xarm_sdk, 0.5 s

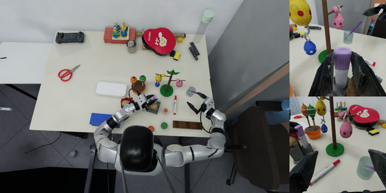R 324 -279 151, 69 71 -17, 72 -70 -1, 82. L 323 -54 125, 50 -86 -8, -86 -51 1, 25. Camera -5 -18 1004, 35 2 -94, 6 -100 0
right.set_servo_cartesian([323.6, -278.6, 150.7, -177.3, -80.0, 43.0])
right.set_gripper_position(848)
left.set_servo_cartesian([323.1, -54.5, 124.5, 172.8, -85.3, -52.4])
left.set_gripper_position(254)

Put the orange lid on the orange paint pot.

right.set_servo_cartesian([323.7, -278.7, 150.5, -177.2, -80.0, 43.0])
right.set_gripper_position(850)
left.set_servo_cartesian([322.4, -55.5, 120.9, 170.9, -84.8, -51.1])
left.set_gripper_position(406)
